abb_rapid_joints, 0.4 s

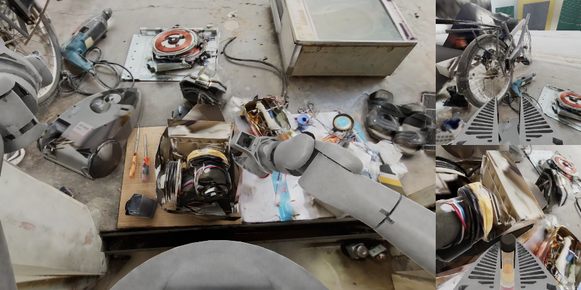R joints -15 -33 -59 -89 10 -49 21, 607 -76 146, 46 28 -84, 84 -45 31, 27. L joints 34 6 -6 -109 -26 56 42, 708 435 433, 77 48 -43, 53 -85 0, 45. Camera 260 2 827, 49 -1 -87, -1 -100 0
T_ROB_R: MoveAbsJ [-15.2,-33.4,-59.2,-88.6,9.8,-48.5,21.2], vmax, fine, tool0;
T_ROB_R: g_MoveTo 26.7;
T_ROB_L: MoveAbsJ [33.6,6.4,-6.4,-108.6,-25.7,56.5,42.1], vmax, fine, tool0;
T_ROB_L: g_MoveTo 44.9;

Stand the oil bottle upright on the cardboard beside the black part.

T_ROB_R: MoveAbsJ [-15.8,-34.8,-57.9,-90.8,10.9,-49.3,21.3], vmax, fine, tool0;
T_ROB_R: g_MoveTo 0.0;
T_ROB_L: MoveAbsJ [33.6,6.4,-6.4,-108.6,-25.7,56.4,42.2], vmax, fine, tool0;
T_ROB_L: g_MoveTo 46.0;
